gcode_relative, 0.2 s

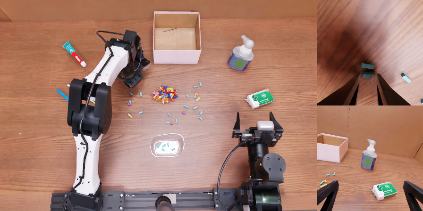R 242 -269 178, 99 -9 -10, -7 -98 21, 91. L 438 138 22, -1 -1 -100, -67 -74 1, 24. Camera 24 31 909, 34 0 -94, -2 -100 0

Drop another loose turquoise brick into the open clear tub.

T2 G91 G1 X-2.0 Y0.3 Z-6.7 A0.2 B0.7 C0.1 S25.1
